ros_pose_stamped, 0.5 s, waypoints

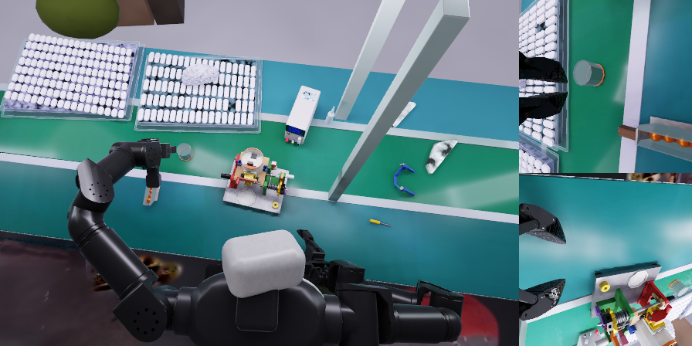R 257 -134 58, 61 38 -69, 79 -27 55, 58. L 584 395 130, 45 -1 -89, -1 100 -2, 13. Camera 49 -5 1389, 34 2 -94, 5 -100 0
right_pose: {position: {x: 0.2571, y: -0.1339, z: 0.0583}, orientation: {x: 0.694, y: 0.603, z: 0.389, w: 0.062}}
right_gripper: {position: 0.0582}
left_pose: {position: {x: 0.5845, y: 0.3946, z: 0.1295}, orientation: {x: -0.007, y: 0.973, z: -0.008, w: 0.229}}
left_gripper: {position: 0.0129}

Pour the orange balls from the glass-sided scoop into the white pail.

right_gripper: {position: 0.0583}
left_pose: {position: {x: 0.4874, y: 0.4749, z: 0.0926}, orientation: {x: 0.016, y: 0.992, z: -0.001, w: 0.127}}
left_gripper: {position: 0.0138}
